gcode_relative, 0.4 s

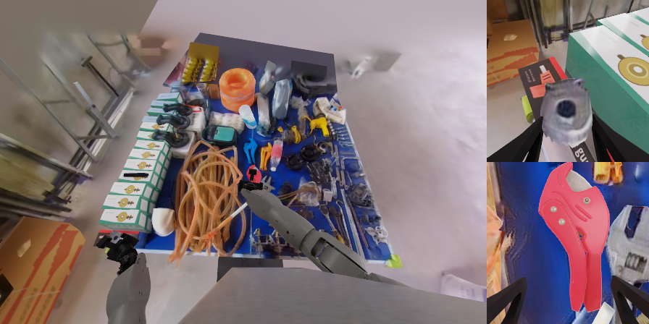R 532 11 62, 49 -8 -87, -17 -99 -1, 88. L 227 642 142, 43 75 -50, 87 -50 1, 49. Base. Head 0 60. Camera 162 60 997, 50 0 -87, 0 -100 0

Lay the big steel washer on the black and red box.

T1 G91 G1 X2.4 Y-3.8 Z0.7 A0.0 B-0.2 C-0.5 S89.2
T2 G91 G1 X3.9 Y9.7 Z-3.3 A0.4 B-0.1 C0.2 S7.1
